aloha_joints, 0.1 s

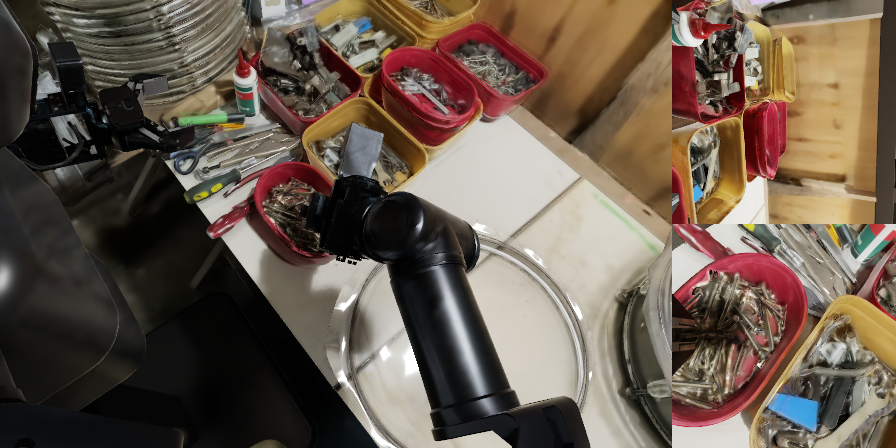R joints -52 -40 72 -108 -110 57 -34, 333 -11 115, 5 49 -87, 65 -67 -34, 12. L joints 71 11 7 -152 10 4 -1, 261 231 222, 96 -12 -24, -12 -99 1, 107. Camera 167 -280 761, 26 34 -90, 80 -60 0
[1.232, 0.189, 0.118, -2.647, 0.178, 0.068, -0.014, 1.00, -0.912, -0.704, 1.251, -1.891, -1.923, 0.998, -0.598, 0.11]

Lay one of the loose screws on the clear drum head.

[1.232, 0.189, 0.118, -2.647, 0.178, 0.068, -0.014, 0.99, -0.899, -0.673, 1.265, -1.857, -1.885, 0.986, -0.578, 0.11]
